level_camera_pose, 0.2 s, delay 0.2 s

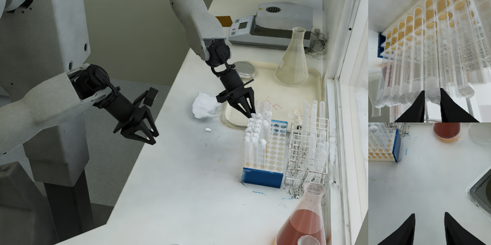R -81 751 929, 70 70 -16, -22 0 -98, 33. L 205 833 1144, 50 69 -52, 78 -11 62, 17. Base. Camera 994, 0 60 80, 100 0 0
R480688482570570484478500402033 L551708536550569448578489562017 B500500500

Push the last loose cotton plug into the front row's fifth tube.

R480688482570570484478500402034 L551709536550569448578490562012
